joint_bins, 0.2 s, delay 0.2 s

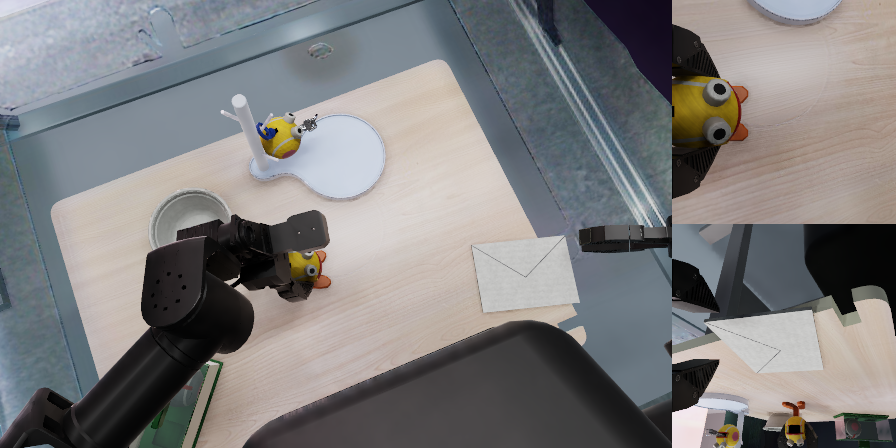R joints 1 -64 54 -37 92 -30 -81, 158 -471 35, 39 78 -49, 22 44 87, 46. L joints -25 31 -62 -113 -33 51 -74, 299 7 61, -5 -31 -95, -98 21 -2, 56. Camera 146 8 904, 23 -10 -97, -38 -92 0

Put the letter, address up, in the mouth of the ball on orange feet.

129 127 128 127 127 128 128 107 128 128 128 128 128 128 128 94
